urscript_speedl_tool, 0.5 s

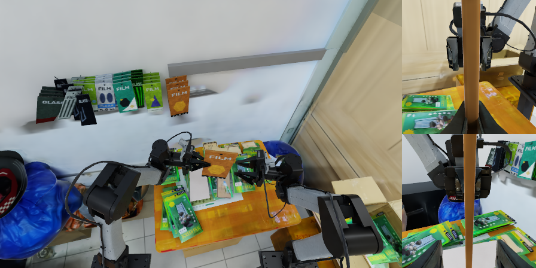R 159 661 375, -99 1 15, 15 1 99, 47. L 39 657 395, 99 -4 -15, -15 -2 -99, 8. Camera 869, 2 77 63, 100 -2 0

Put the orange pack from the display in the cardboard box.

speedl(in_tool([-0.001, -0.002, 0.090, 0.00, 0.01, 0.00]), a=5) # right
rq_move(136) # right
speedl(in_tool([0.002, 0.003, 0.000, -0.01, 0.00, 0.01]), a=5) # left
rq_move(250) # left
